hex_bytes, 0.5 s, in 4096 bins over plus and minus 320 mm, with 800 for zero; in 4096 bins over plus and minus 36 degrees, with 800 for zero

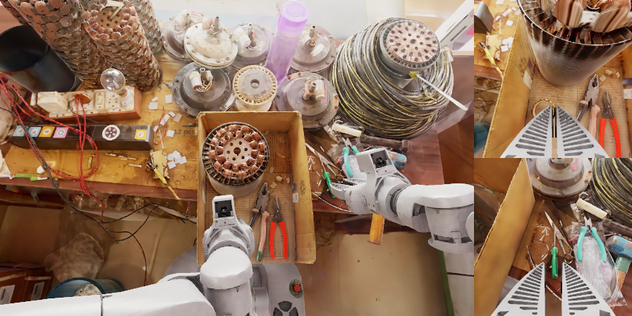R 276 716 153, -10 94 33, 96 0 28, 29. L -13 719 64, -2 93 36, 99 -2 11, 4. Camera 792, 1 95 30, 100 -1 0

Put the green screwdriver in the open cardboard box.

7FA7FD8128188037E7C287A77DA8A28687FF78ADFC
